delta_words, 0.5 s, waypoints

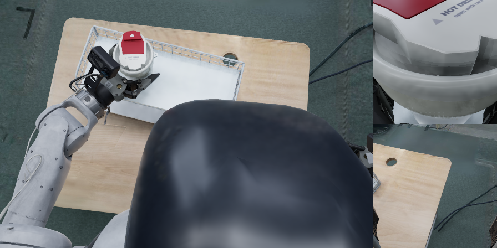R 393 861 193, -17 27 95, 98 0 18, 121. L -107 862 350, 68 10 72, 73 1 -69, 96. Camera 1147, 0 98 22, 100 0 0

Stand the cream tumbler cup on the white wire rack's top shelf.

L right 2 down 1 tipaway 0 open 25
